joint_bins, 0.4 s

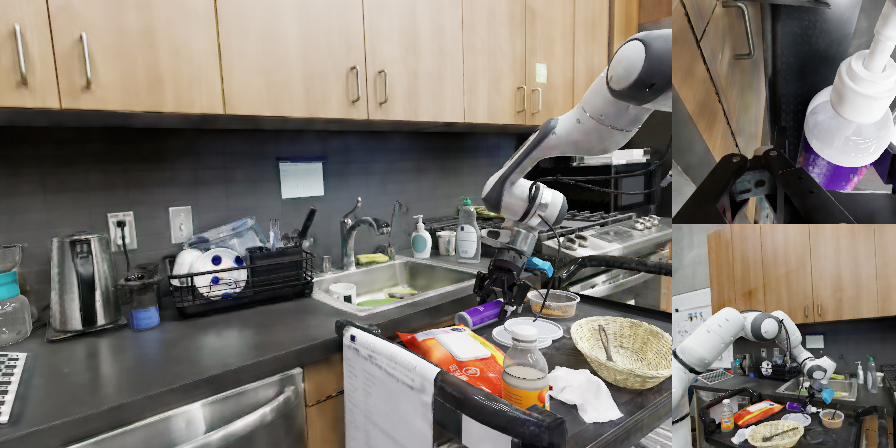R joints -25 46 12 -91 22 121 -128, 641 -73 22, -6 50 -86, -99 -13 -1, 61. Camera -117 631 382, 92 -38 -12, -39 -92 -6

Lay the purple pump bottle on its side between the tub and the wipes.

121 119 126 143 124 102 131 255
